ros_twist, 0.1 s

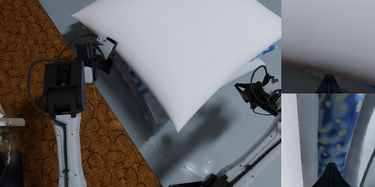R 365 -407 304, 73 41 -55, -42 -37 -83, 0. L 566 71 294, 59 -51 -62, -64 -77 1, 0. Camera 57 -4 1264, 32 -2 -95, -11 -99 -2

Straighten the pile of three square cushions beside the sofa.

right_twist: {linear: {x: 0.016, y: -0.013, z: 0.007}, angular: {x: -0.06, y: -0.07, z: 0.01}}
right_gripper: {position: 0.000}
left_twist: {linear: {x: 0.001, y: -0.002, z: -0.003}, angular: {x: 0.00, y: 0.00, z: 0.00}}
left_gripper: {position: 0.000}
